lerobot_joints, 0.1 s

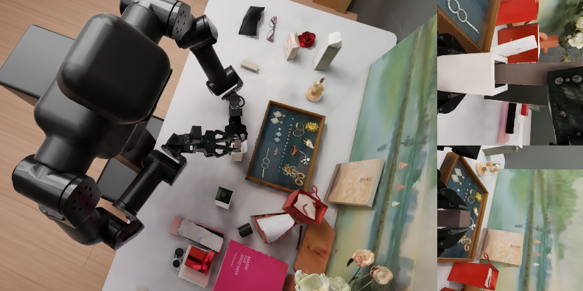R joints -6 -21 83 -98 -15 -7 -54, 289 112 195, 89 43 -15, 43 -90 1, 25. L joints 4 35 -47 -58 23 -44 -32, 298 117 59, 42 -88 -24, -90 -43 -2, 43. Camera 341 -170 1198, -10 24 -96, 92 39 0
{"right_j1.pos": -5.9, "right_j2.pos": -21.1, "right_j3.pos": 82.6, "right_j4.pos": -98.2, "right_j5.pos": -15.3, "right_j6.pos": -6.8, "right_j7.pos": -54.2, "right_grip.pos": 24, "left_j1.pos": 3.9, "left_j2.pos": 35.3, "left_j3.pos": -46.9, "left_j4.pos": -58.4, "left_j5.pos": 23.1, "left_j6.pos": -44.0, "left_j7.pos": -32.0, "left_grip.pos": 40}

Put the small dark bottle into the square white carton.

{"right_j1.pos": -5.7, "right_j2.pos": -20.4, "right_j3.pos": 82.8, "right_j4.pos": -95.6, "right_j5.pos": -15.1, "right_j6.pos": -8.6, "right_j7.pos": -53.7, "right_grip.pos": 17, "left_j1.pos": 3.9, "left_j2.pos": 35.3, "left_j3.pos": -46.9, "left_j4.pos": -58.4, "left_j5.pos": 23.1, "left_j6.pos": -44.0, "left_j7.pos": -32.0, "left_grip.pos": 0}
